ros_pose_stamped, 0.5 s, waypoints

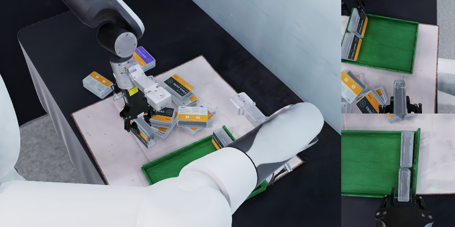R 547 -213 82, -1 28 -96, 100 -3 -2, 38. L 368 20 100, 5 -30 -95, -98 -18 1, 29. Camera 141 -550 932, 30 54 -79, 88 -48 0
right_pose: {position: {x: 0.5470, y: -0.2130, z: 0.0824}, orientation: {x: -0.711, y: -0.689, z: -0.094, w: 0.105}}
right_gripper: {position: 0.0377}
left_pose: {position: {x: 0.3676, y: 0.0196, z: 0.0998}, orientation: {x: 0.759, y: -0.633, z: 0.113, w: 0.100}}
left_gripper: {position: 0.0295}

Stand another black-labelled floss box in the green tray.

right_pose: {position: {x: 0.5126, y: -0.1716, z: 0.1524}, orientation: {x: -0.771, y: -0.513, z: -0.203, w: 0.319}}
right_gripper: {position: 0.0524}
left_pose: {position: {x: 0.3940, y: 0.0052, z: 0.1598}, orientation: {x: 0.808, y: -0.412, z: 0.270, w: 0.323}}
left_gripper: {position: 0.0000}
